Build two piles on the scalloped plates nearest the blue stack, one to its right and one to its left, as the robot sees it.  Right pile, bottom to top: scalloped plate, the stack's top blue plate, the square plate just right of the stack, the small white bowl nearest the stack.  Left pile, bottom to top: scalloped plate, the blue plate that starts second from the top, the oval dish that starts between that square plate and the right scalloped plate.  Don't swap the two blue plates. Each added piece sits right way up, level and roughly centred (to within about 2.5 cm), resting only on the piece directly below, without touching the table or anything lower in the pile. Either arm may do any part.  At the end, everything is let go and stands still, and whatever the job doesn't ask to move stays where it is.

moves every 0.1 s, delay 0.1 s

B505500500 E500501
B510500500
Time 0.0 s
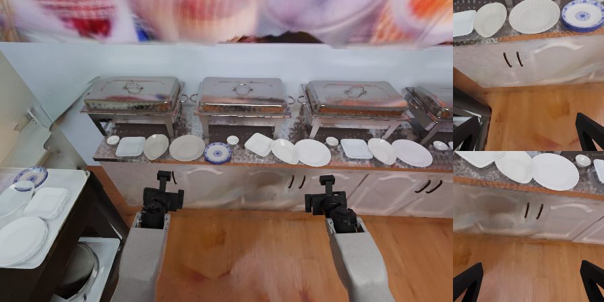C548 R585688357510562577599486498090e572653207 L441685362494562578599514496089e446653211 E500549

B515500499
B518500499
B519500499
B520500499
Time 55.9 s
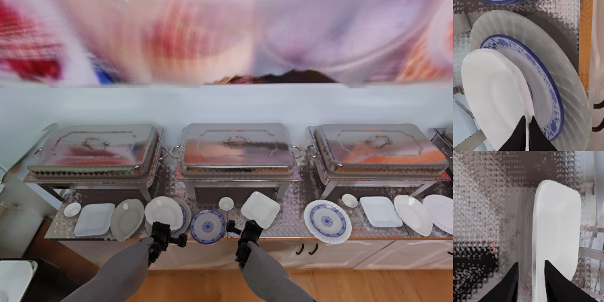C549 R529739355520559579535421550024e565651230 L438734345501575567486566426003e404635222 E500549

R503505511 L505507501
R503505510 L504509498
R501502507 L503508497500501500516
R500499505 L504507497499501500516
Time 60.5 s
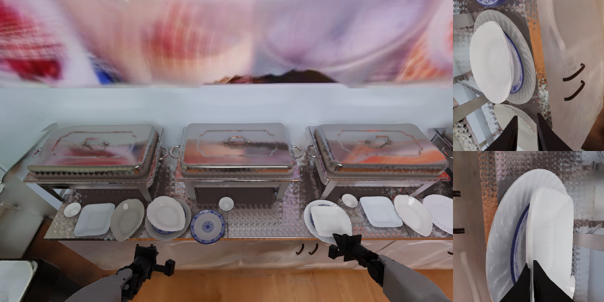C549 R613733340472558576501421561003e637630216 L432719318503574568484567428017e385620202 E500549

R498492507
R499494505
R500496504
R500498502
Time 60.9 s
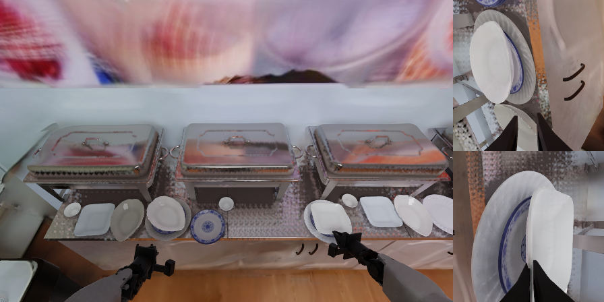C549 R612731342472557577501419559003e637630217 L432719318503574568484567428017e385620202 E500549

hold
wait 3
R500507501503500501498
R501514502506500501498
R500518500504500501498
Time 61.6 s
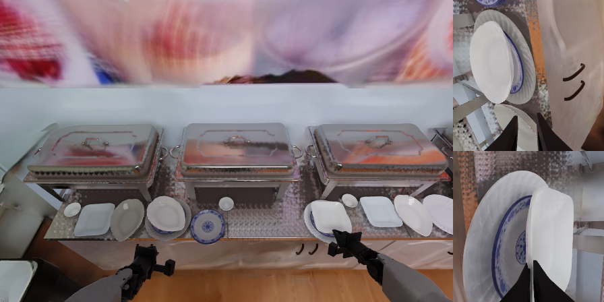C549 R613731343472551581502416554003e635631217 L432719318503574568484567428017e385620202 E500549

R498518497501500500498
R498513497
R501509498
R501506499500500500514
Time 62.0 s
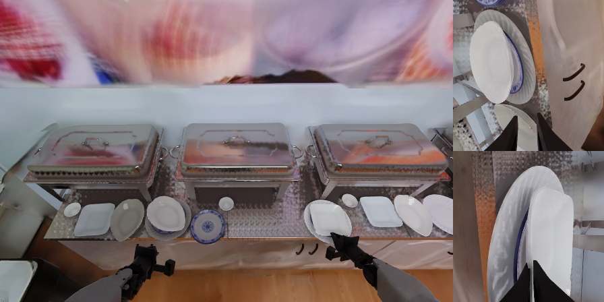C549 R613737342472551582502415553003e631634219 L432719318503574568484567428017e385620202 E500549

R501504499500500500512
R501504498499500500510
R500506495
R500506494
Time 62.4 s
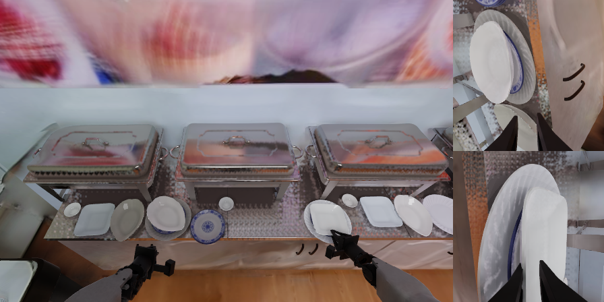C549 R613736344472549583502414551015e631634220 L432719318503574568484567428017e385620202 E500549

R500506494
R501507494
R501505495
R500504496
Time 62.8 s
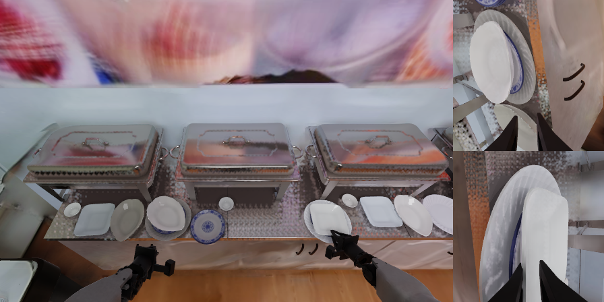C549 R613737343472549582502415552015e631634219 L432719318503574568484567428017e385620202 E500549

R500503497
R500502498
R500501499
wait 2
R502497493
R505494486
R503491479
R506488478
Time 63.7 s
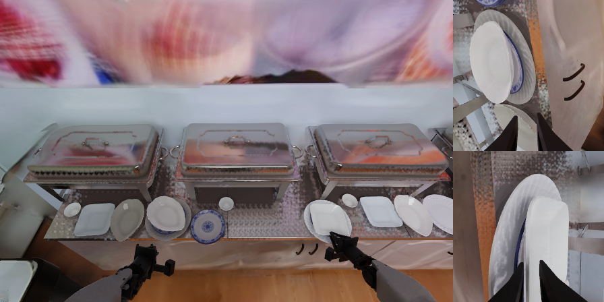C549 R611736339470549582503415552015e633633216 L432719318503574568484567428017e385620202 E500549

R494480481
R479473484
R455478496498497498512
R441487506495494496512
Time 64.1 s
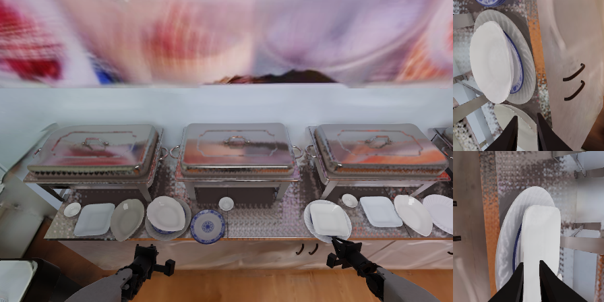C549 R605728333472552581500416554019e637630210 L433719318503574568484567428017e385620202 E500549

R432491520496494496508
R427490529497494496500
R427491531497494496500
R428491531497494496500
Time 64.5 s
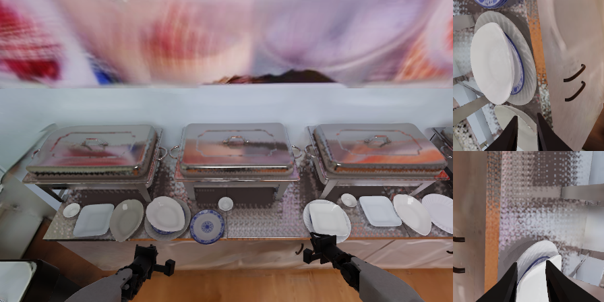C549 R580729338470562573489422561026e632633216 L432719318503574568484567428017e385620202 E500549

R431492530497494496500
R431493530496494496500
R430492530496494496500
R431493531497495495500
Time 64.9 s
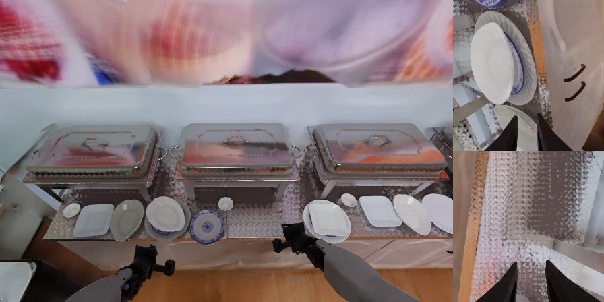C549 R554728346468569565478428566026e619639228 L432719318503574568484567428017e385620202 E500549

R431492531497495495500
R429493529496495496500
R429493529496494496500
R431493529496494496500
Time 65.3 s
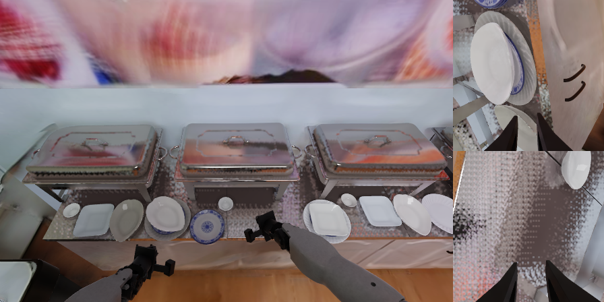C549 R528729355469576557467435569026e602643242 L432719318503574568484567428017e385620202 E500549

R441496528497495496500
R450498526498496497500
R469506521
R483512517
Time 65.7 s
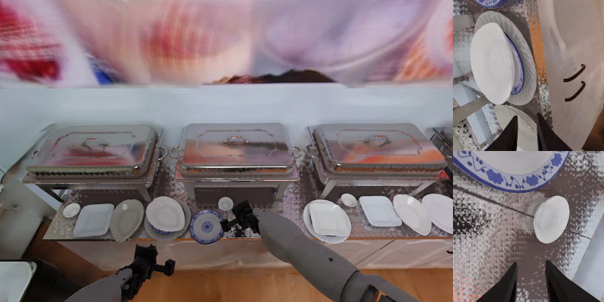C549 R507729363469580552461440569026e586643254 L432719318503574568484567428017e385620202 E500549

R493514511
R499514507
R497508506
R498505508
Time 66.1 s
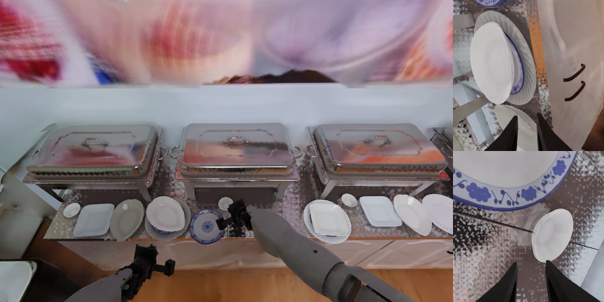C549 R508736365471581551461441570026e578642258 L432719318503574568484567428017e385620202 E500549

R494500507
R493499506
R496499504
R499500502
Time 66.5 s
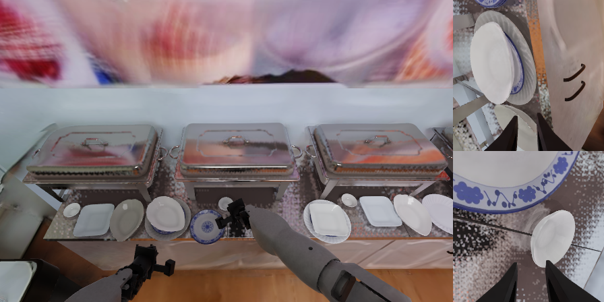C549 R506736367470580552461440570026e576641259 L432719318503574568484567428017e385620202 E500549

R500499502
R500498502
R499498502
R499498502
R500498501
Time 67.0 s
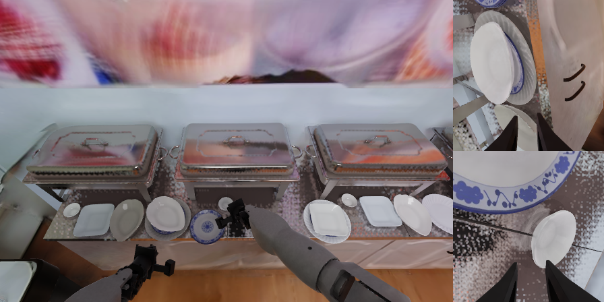C549 R506736367470580552461440570026e576641259 L432719318503574568484567428017e385620202 E500549

hold
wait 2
R497503502
R492504503
R491505504
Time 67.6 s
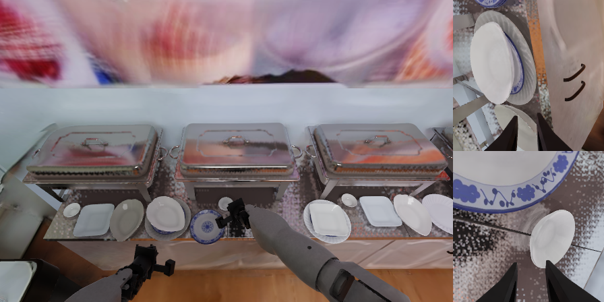C549 R506737368471580552460440570026e574641260 L432719318503574568484567428017e385620202 E500549

R489504504
R492504505
R496506504
R498506504
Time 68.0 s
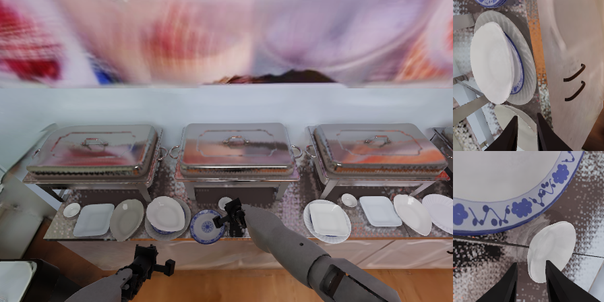C549 R503739370470580552461440569026e569640262 L432719318503574568484567428017e385620202 E500549

R497506503
R497503502
R496500501
R498499501500500500475
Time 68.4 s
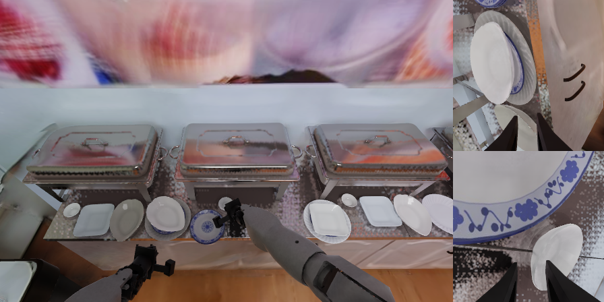C549 R503741370470580552460440570026e567639263 L432719318503574568484567428017e385620202 E500549

R499500501500500500475
R499500500500500500487
hold
hold
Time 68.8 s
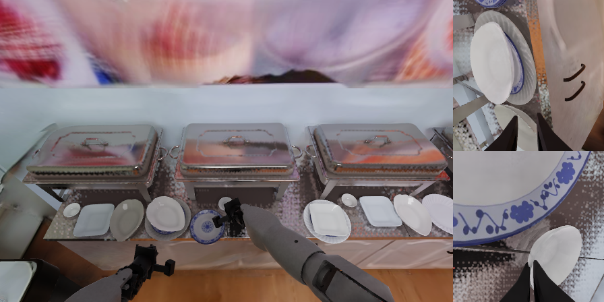C549 R502741370470580552460440570004e568639262 L432719318503574568484567428017e385620202 E500549

hold
R500491497
R501482493499500500498
R504468489498500501498
R514464487497501501498
R535472488498503500498
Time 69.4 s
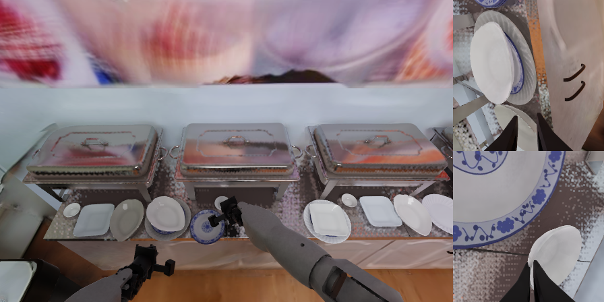C549 R499730366469582549459442571004e576641259 L432719318503574568484567428017e385620202 E500549

R551480491499505500498
R568493490500506499498
R579501489500507499498
R582505488499507499498
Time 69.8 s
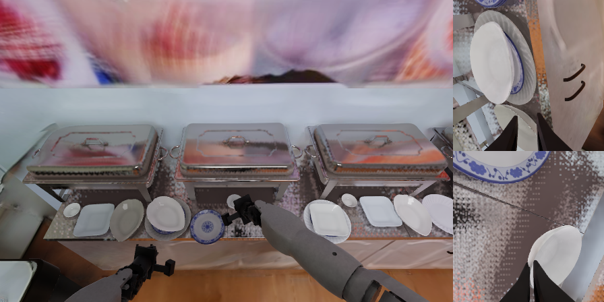C549 R520724363471581551464442573004e594641252 L432719318503574568484567428017e385620202 E500549

R581504488499507499498
R578501490500506499498
R575499490501506500498
R576499490500506500498
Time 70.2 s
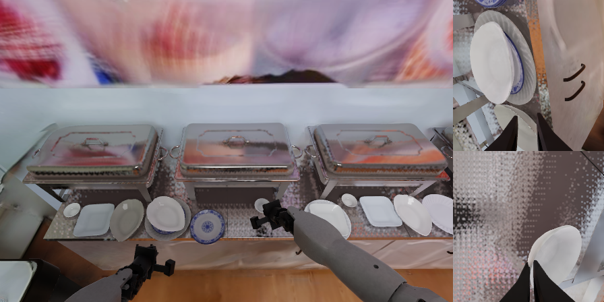C549 R549725360476582553471442576004e612639244 L432719318503574568484567428017e385620202 E500549

R577500489500506499498
R577501488500506499498
R576500489500506499498
R574500489499506500498
